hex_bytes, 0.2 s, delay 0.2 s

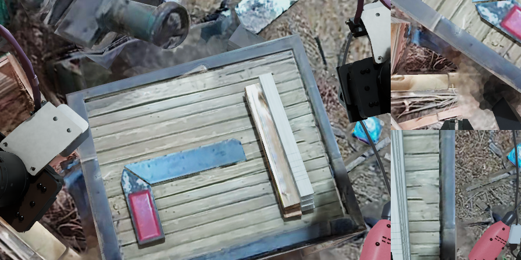R 224 621 267, -7 96 26, 97 1 24, 63. L -185 614 149, 16 96 23, 77 3 -64, 1. Camera 799, 0 95 33, 100 0 0

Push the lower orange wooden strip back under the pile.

80180280B800800800492800800800800800800FDE
